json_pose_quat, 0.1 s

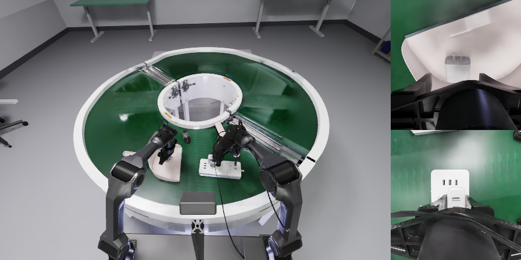R 372 -78 91, 6 39 -92, 99 -14 1, 28. L 429 161 71, 19 30 -94, -93 35 -8, 72. Camera -126 -11 837, 68 2 -73, -1 -100 -3
{"right": {"position": [0.372, -0.078, 0.091], "rotation": [0.129, -0.738, -0.644, -0.156], "gripper": 0.028}, "left": {"position": [0.429, 0.161, 0.071], "rotation": [0.166, -0.566, 0.804, 0.070], "gripper": 0.072}}

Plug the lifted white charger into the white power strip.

{"right": {"position": [0.372, -0.078, 0.086], "rotation": [0.130, -0.739, -0.643, -0.150], "gripper": 0.000}, "left": {"position": [0.430, 0.161, 0.071], "gripper": 0.073}}
